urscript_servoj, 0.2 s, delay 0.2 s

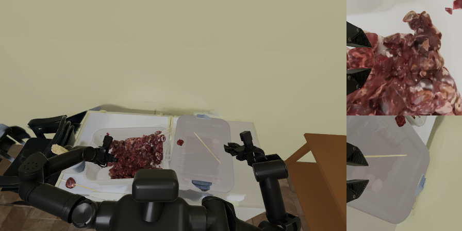R joints 10 -57 -42 -131 -51 78 33, 434 -383 319, 64 35 -69, 48 -88 0, 24. L joints 78 105 52 -109 115 32 32, 411 352 72, 31 -3 -95, -10 -99 0, 37. Camera -111 -61 1265, 62 1 -78, 5 -100 3
servoj([0.1763, -1.0014, -0.7387, -2.2911, -0.8948, 1.3561, 0.5791]) # right
rq_move(196) # right
servoj([1.3577, 1.8360, 0.9105, -1.9105, 2.0087, 0.5626, 0.5660]) # left
rq_move(164) # left

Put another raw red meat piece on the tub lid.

rq_move(193) # right
servoj([1.2455, 1.7950, 0.9724, -1.9973, 2.1486, 0.6880, 0.6989]) # left
rq_move(218) # left
